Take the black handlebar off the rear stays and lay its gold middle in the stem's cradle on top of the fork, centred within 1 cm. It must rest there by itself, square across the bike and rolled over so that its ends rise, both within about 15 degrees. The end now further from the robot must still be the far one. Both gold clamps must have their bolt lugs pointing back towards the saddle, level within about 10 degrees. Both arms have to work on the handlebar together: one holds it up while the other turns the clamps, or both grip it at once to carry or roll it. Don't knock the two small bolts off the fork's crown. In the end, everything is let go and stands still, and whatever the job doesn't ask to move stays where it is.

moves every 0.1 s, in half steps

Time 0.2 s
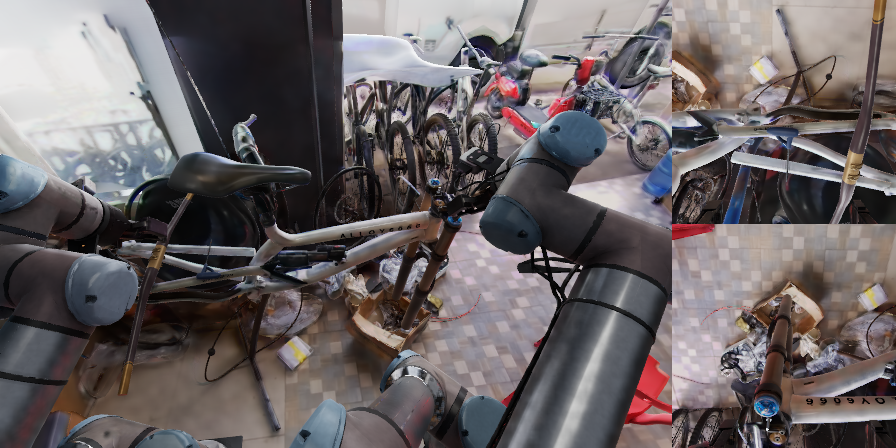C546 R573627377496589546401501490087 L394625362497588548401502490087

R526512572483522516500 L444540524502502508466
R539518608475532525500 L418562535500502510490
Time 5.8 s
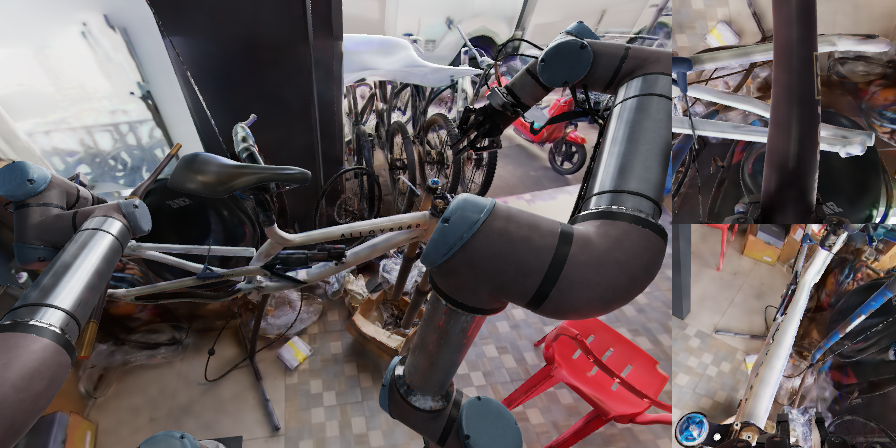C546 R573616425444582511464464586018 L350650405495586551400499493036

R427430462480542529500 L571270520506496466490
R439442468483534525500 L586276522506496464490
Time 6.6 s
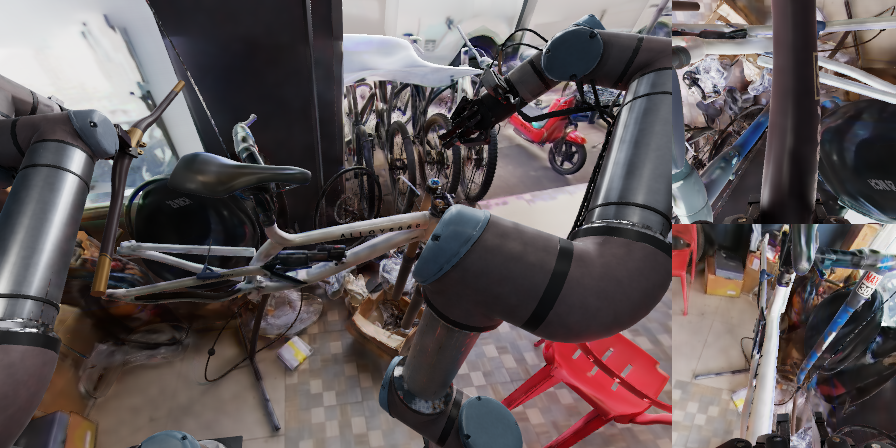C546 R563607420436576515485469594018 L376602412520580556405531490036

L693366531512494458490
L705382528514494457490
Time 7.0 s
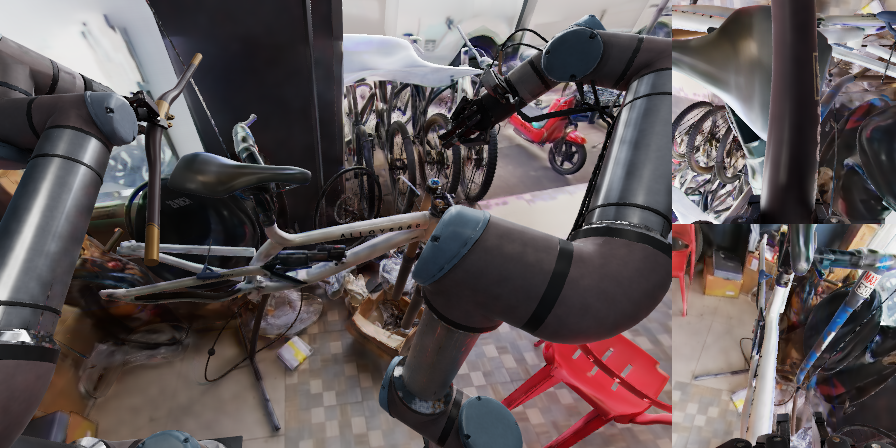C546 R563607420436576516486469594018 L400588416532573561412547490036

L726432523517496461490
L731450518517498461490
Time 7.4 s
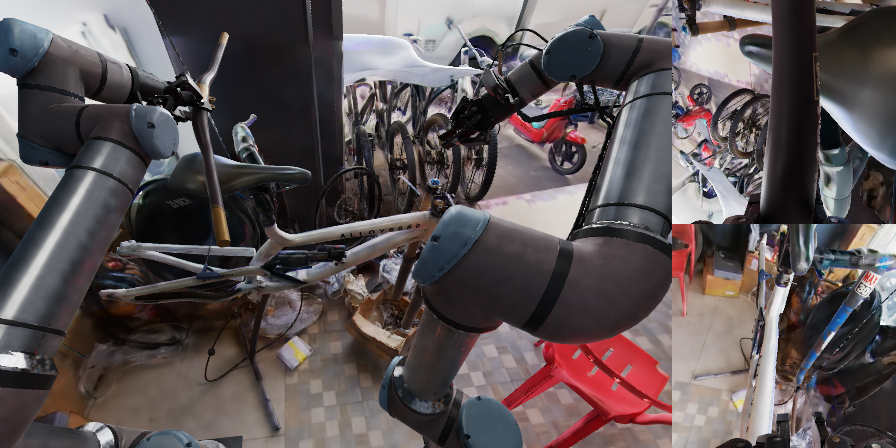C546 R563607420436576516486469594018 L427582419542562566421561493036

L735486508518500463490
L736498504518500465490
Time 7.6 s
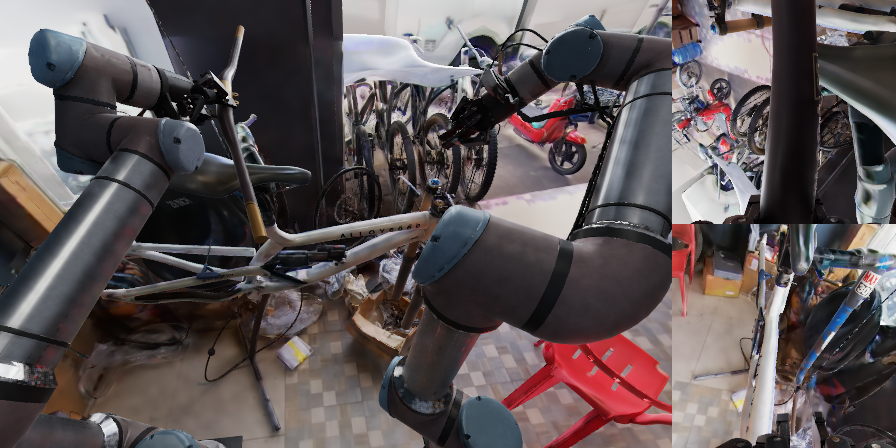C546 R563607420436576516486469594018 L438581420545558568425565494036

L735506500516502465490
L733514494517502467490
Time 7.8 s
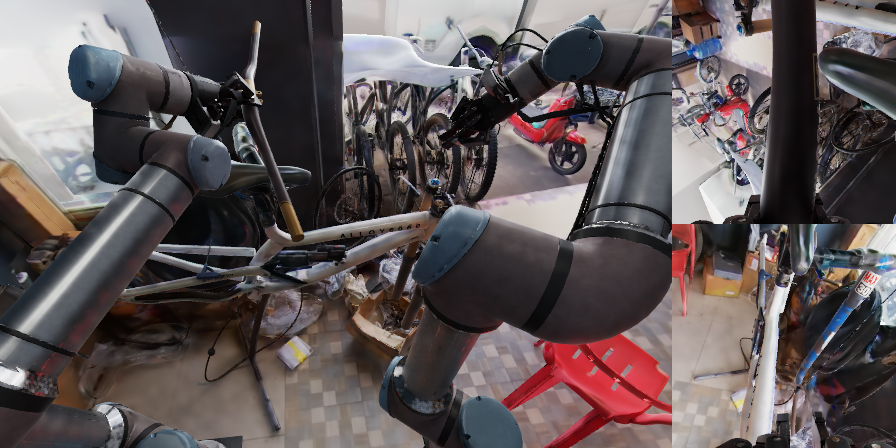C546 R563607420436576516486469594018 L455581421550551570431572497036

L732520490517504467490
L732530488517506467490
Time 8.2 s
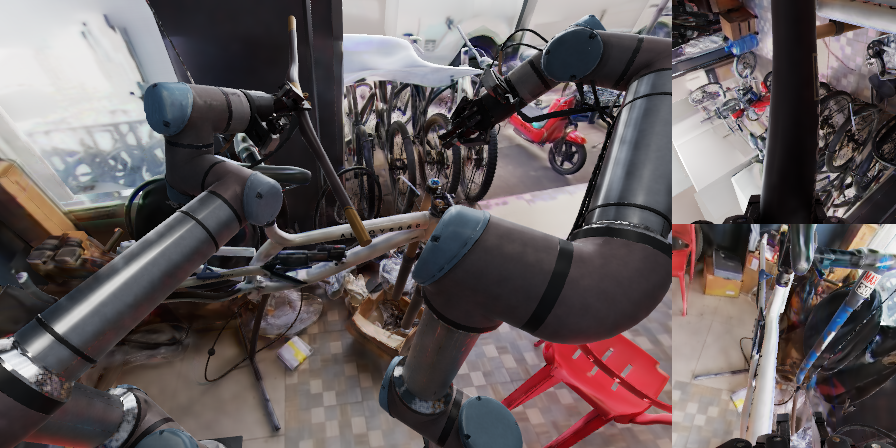C546 R563607420436576516486469594018 L483585420557539572441580504036

L729546475517510469490
L727550469517512469490
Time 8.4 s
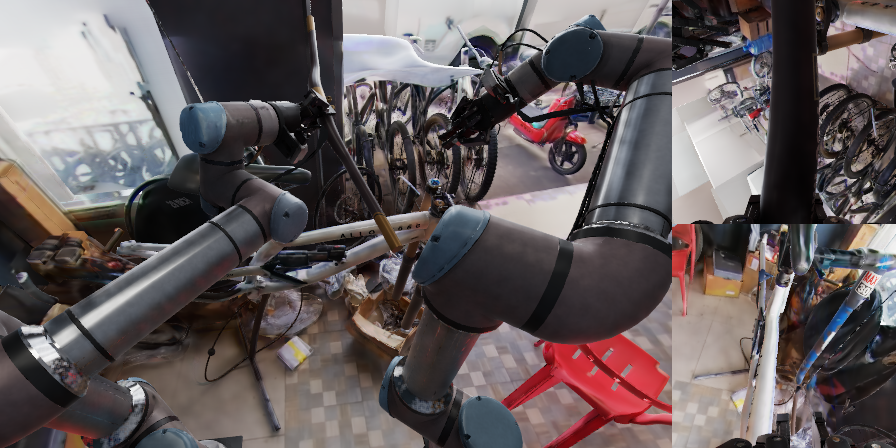C546 R563607420436576516486469594018 L497588419561532572446584508036

L726552463517514469490
L722556458517516469490
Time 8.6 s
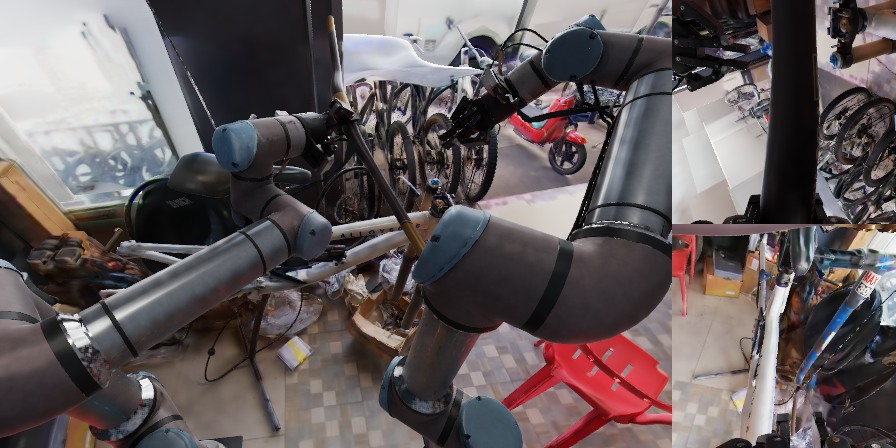C546 R563607420436576516486469594018 L507590418564527572450586511036

L719556453515516468490
L705556448515518470490
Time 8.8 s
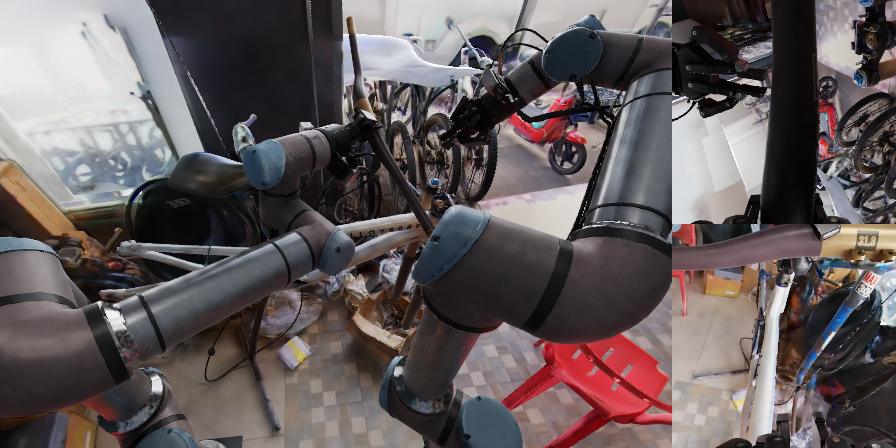C546 R563607420436576516486469594018 L524594415569519570458589517036

L692552445513518470490
L666546445512518474490
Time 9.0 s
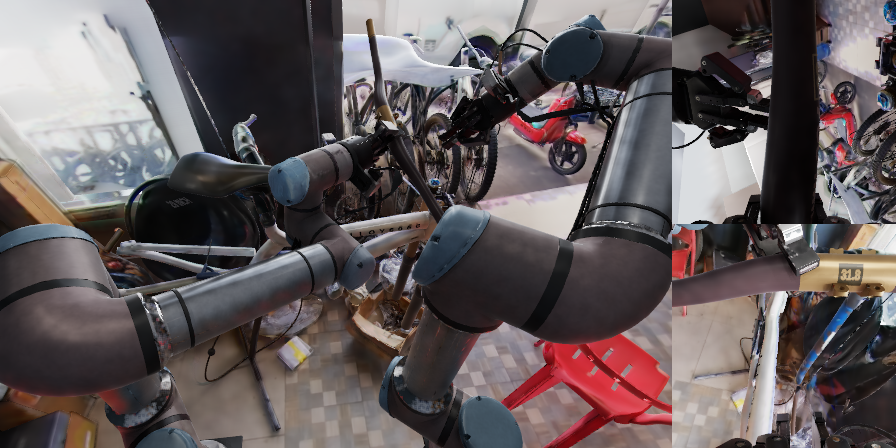C546 R563607420436576516486469594018 L535598412572512568464591521036

L642540449509518477490
L611528456508514482490
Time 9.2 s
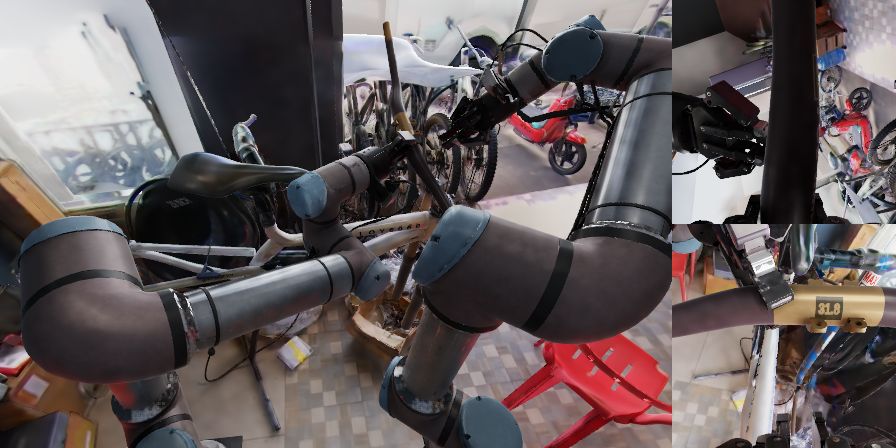C546 R563607420436576516486469594018 L543600410574509566468592524036

L586520465504512484490
L556510476503508489490
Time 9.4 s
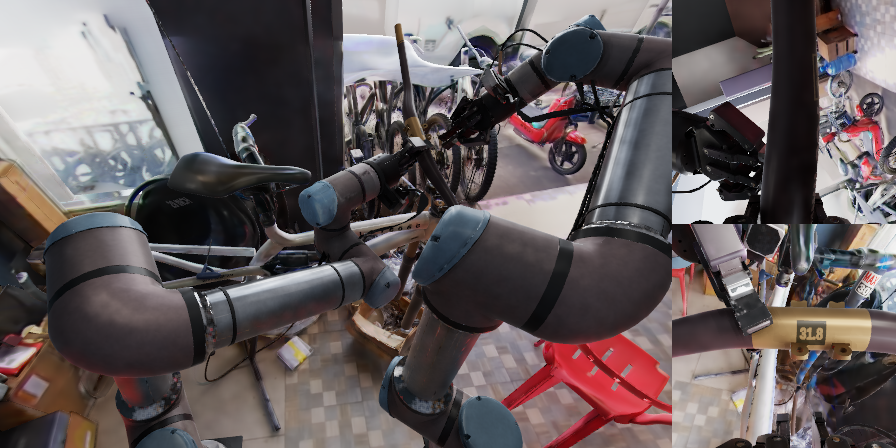C546 R563607420436576516486469594018 L550602407577504564473593526036

L535504485502504493490
L518500491
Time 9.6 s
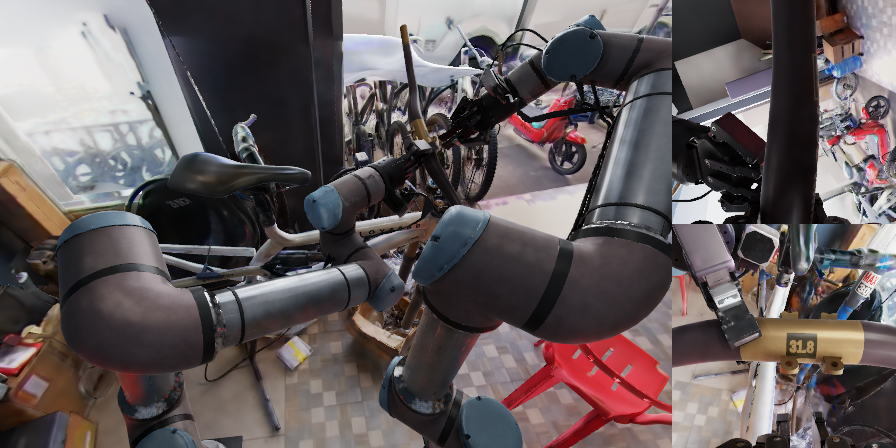C546 R563607420436576516486469594018 L552603406578503563475593527036

L511498495
L505496497
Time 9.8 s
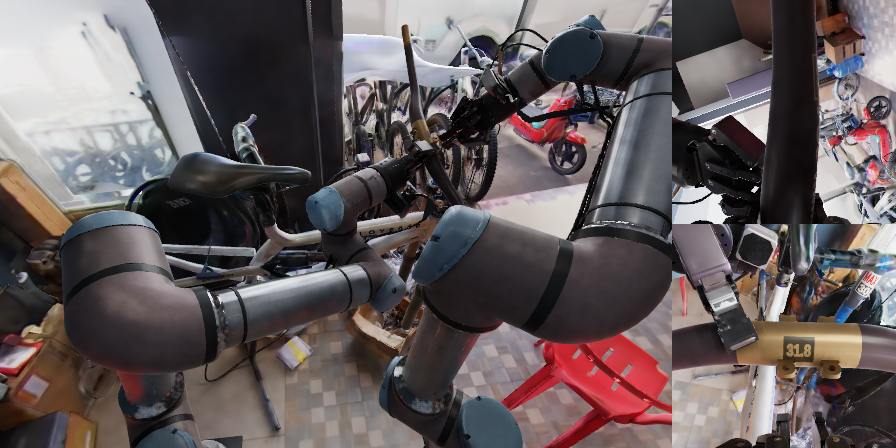C546 R563607420436576516486469594018 L553603406578502563475593527036

L503496497
L501496498
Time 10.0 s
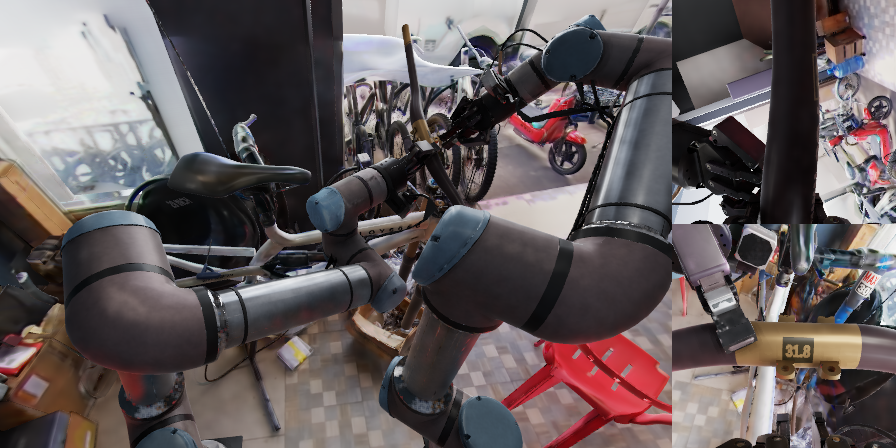C546 R563607420436576516486469594018 L553603405578502563475593527036

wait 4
R489496498501502498500
R481492498503504497500
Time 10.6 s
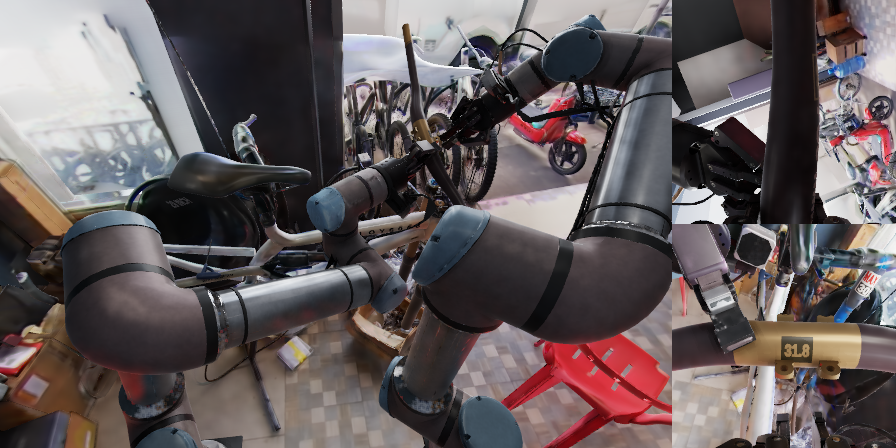C546 R563607420437576516486469594018 L553603405578502563476593527036

R474484496503504495500
R469474491503504495500
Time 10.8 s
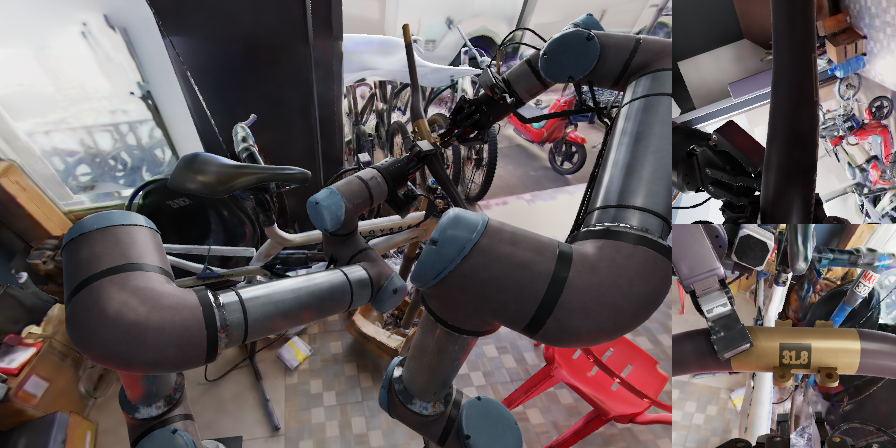C546 R561606420437576517487468594018 L553603405578502563476593527036

R474466488
R482460484
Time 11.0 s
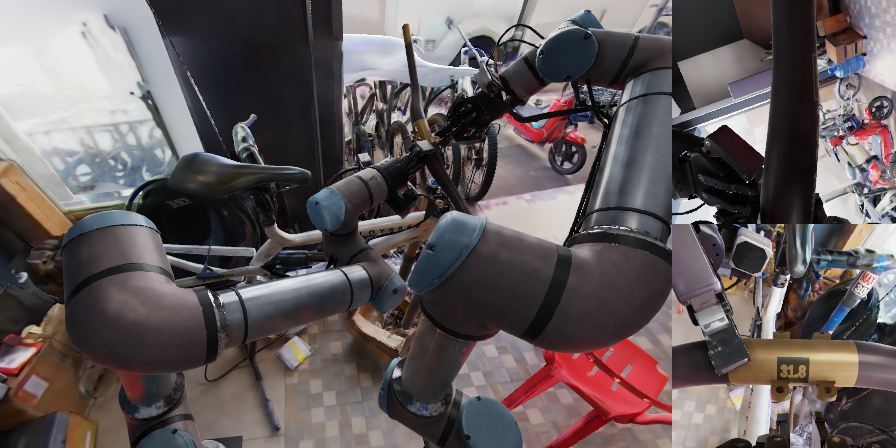C546 R560605419438576518487468594018 L553603405578502563476593527036

R486454483
R487452481
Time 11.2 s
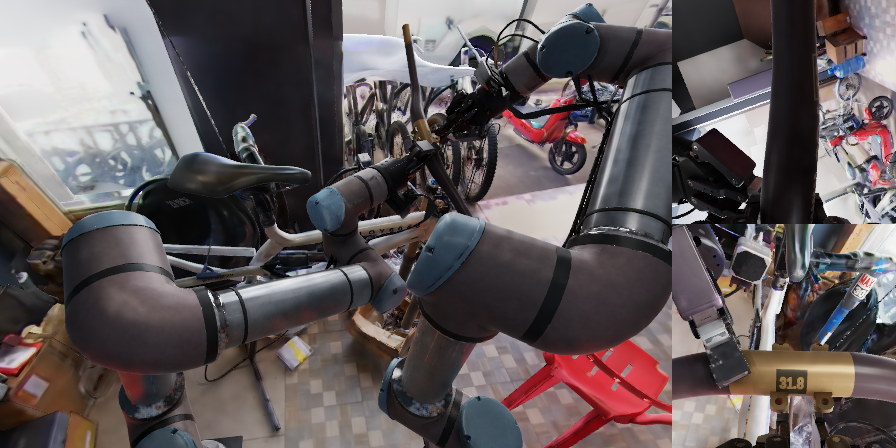C546 R559602418438577518487468594018 L553603405578502563476593527036

R483454480
R476456479
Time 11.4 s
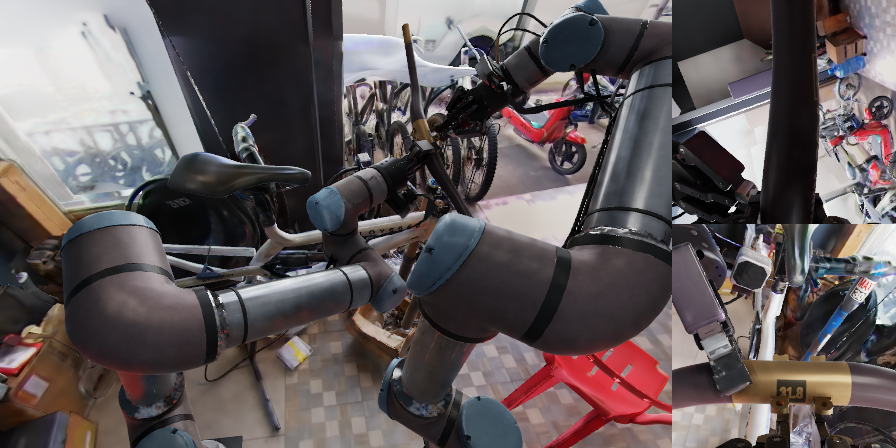C546 R558600417438577518487468594018 L553603405578502563476593527036

R469460481
R465462482
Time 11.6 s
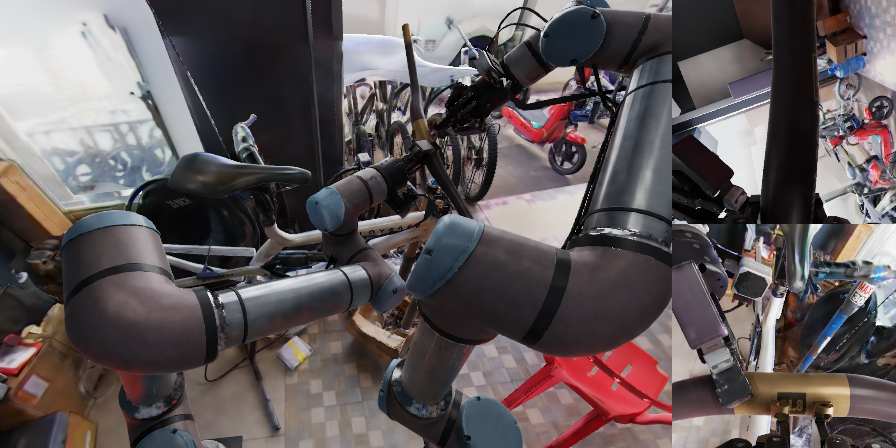C546 R557597416439577518487468594018 L553602405578502563476593527036

R461464483
R459466483
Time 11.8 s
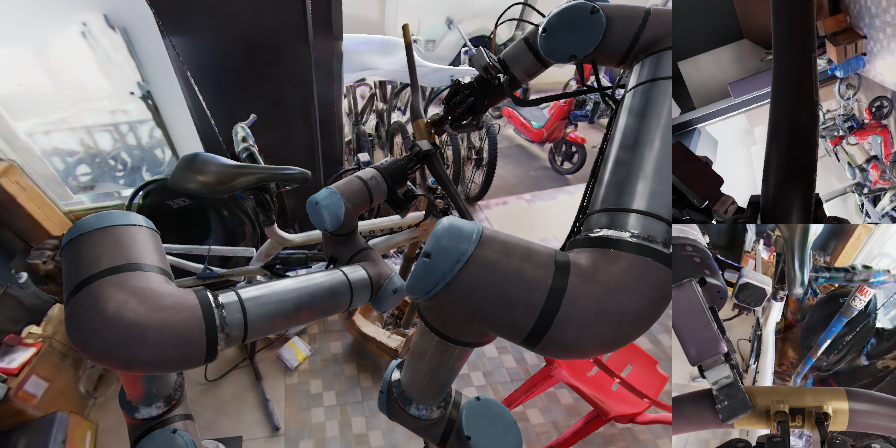C546 R554595415439577518487468594018 L553603405578502563476593527036

R471462482
R481458482
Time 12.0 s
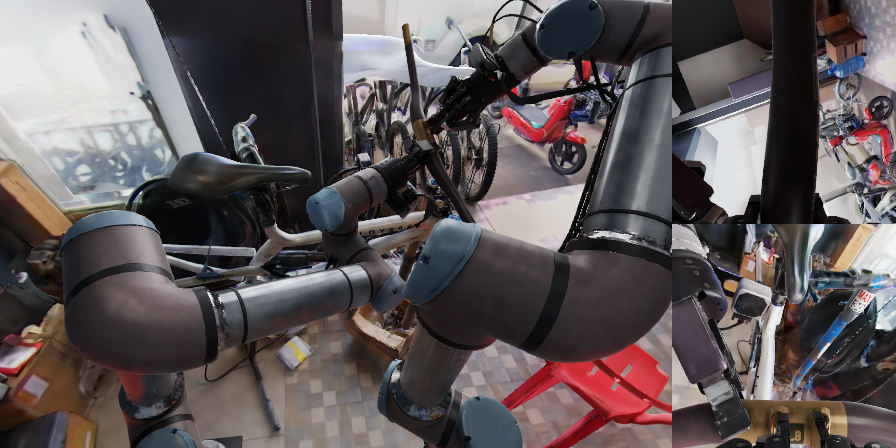C546 R552593414439577518487468594018 L553603405578502563476593527036

R498460484511500502500 L502502500501502496490
R511462485519498503500 L505504497502504491490
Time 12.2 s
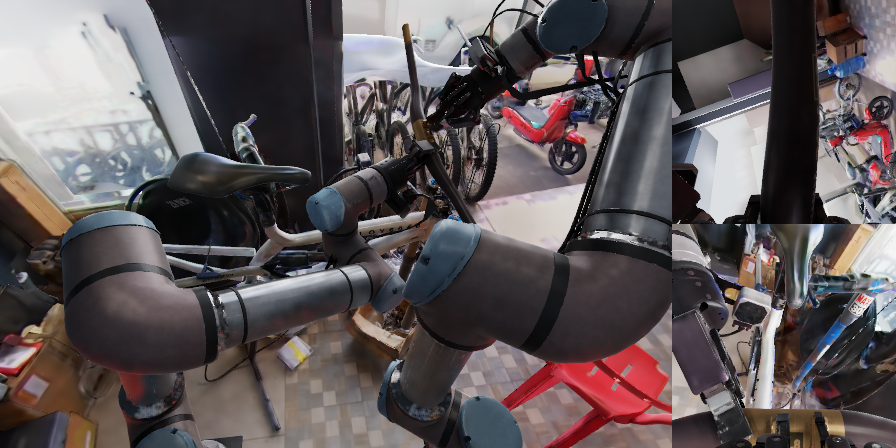C546 R552590413438577519487467594018 L553602405578501563476593528036

R520472491540494511500 L507506496504506483490
R526482496558488519500 L513512495504508476490
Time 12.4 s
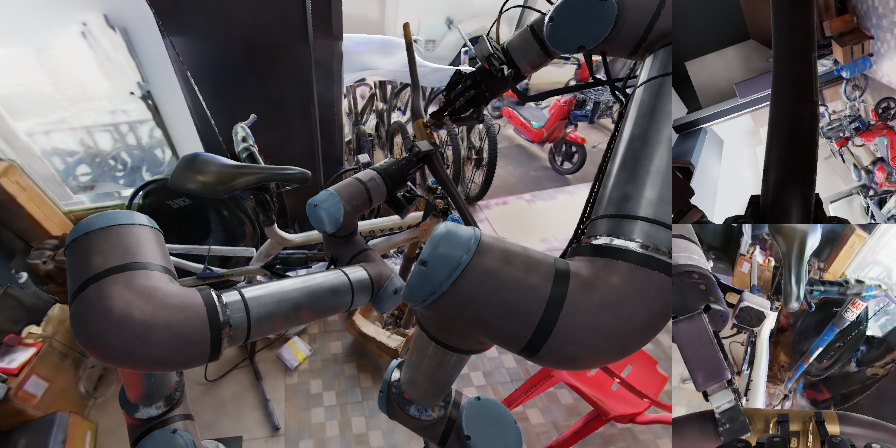C546 R553589413438575521487463592018 L553602405578500562478593528036

R532494503576482523500 L515512492507510469490
R535504508589476526500 L518514491509512463490
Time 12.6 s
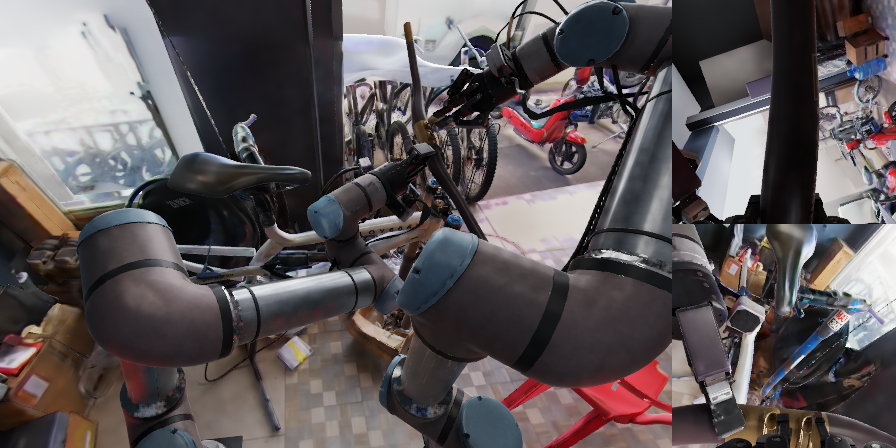C546 R555588413432567531486447584018 L554603404580493560486594530036

R539514515596470524500 L520514489512514458490
R542520519602468520500 L522514488513514453490
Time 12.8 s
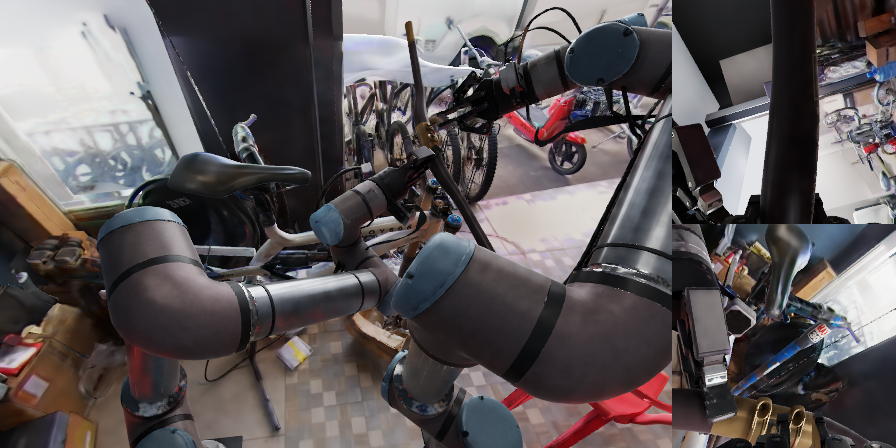C546 R557589414427556538485431571018 L556604404580485558495594533036

R545526522603462518500 L521516487515516451490
R547528524602460514500 L521518485514518447490
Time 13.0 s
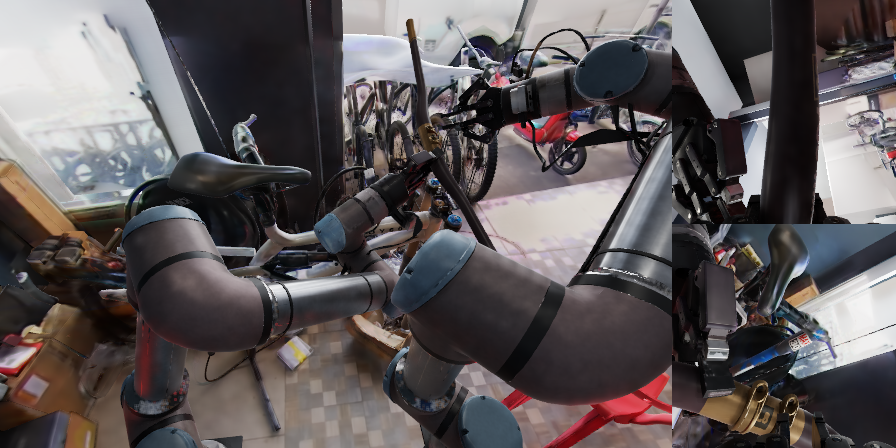C546 R559590415421545543483418554018 L557604403580475554505593535036

R547530525601454510537 L523520484515520445490
R549534525602448506537 L523520484515520445490
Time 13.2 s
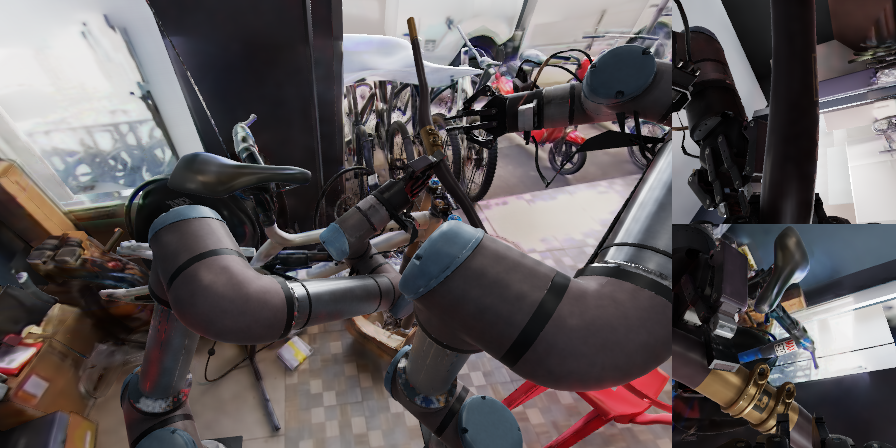C546 R561592416417535543481409538018 L558605402578464550518591538036

R547534524603440501537 L525522484517522442490
R544534520606434497537 L525522484518522440490
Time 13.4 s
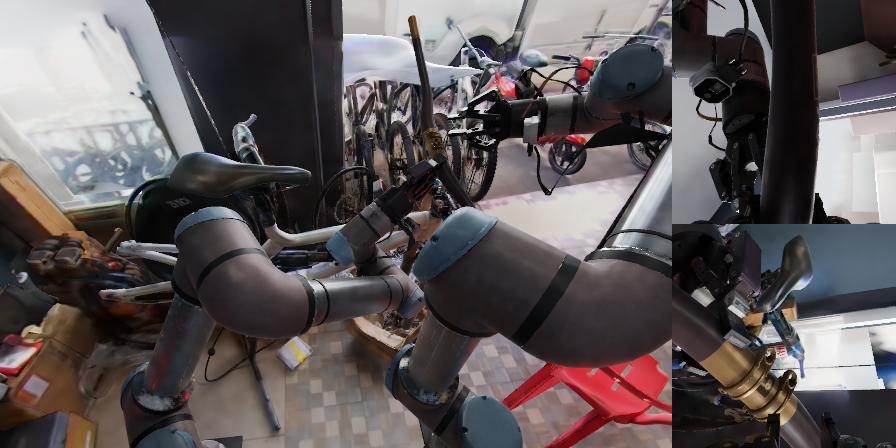C546 R563594417413528541479405521038 L560606401576453546530587540036

R536536514603428493524 L524524482517524442490
R527536510600424490510 L522524482517524444490
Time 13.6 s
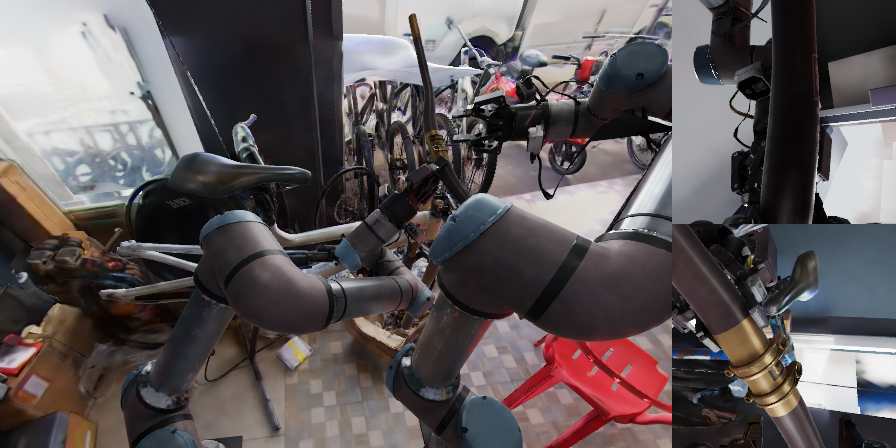C546 R566595418409523535476403502055 L561607400571442540542581541036

R517536504590426488500 L520522483515522451490
R506534501578432489500 L519522485514520455490
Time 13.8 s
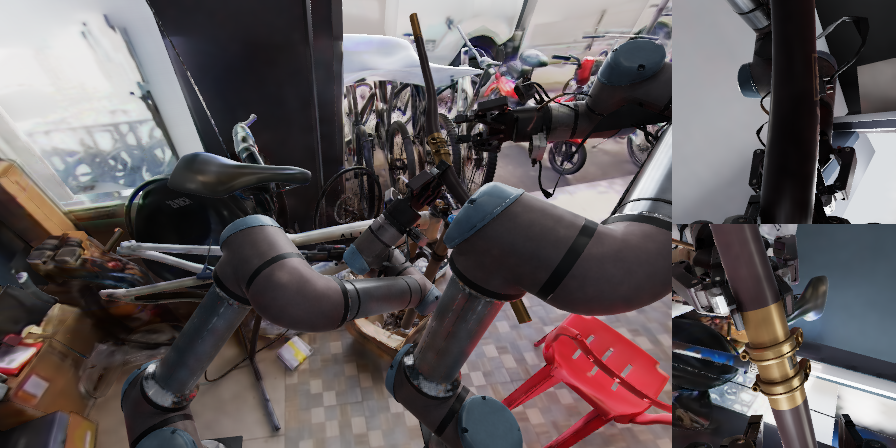C546 R567597418406520528475404485055 L562608399567435536551575542036

R499530496557446490500 L516518488510516465490
R495524495541458492500 L514516490508512473490
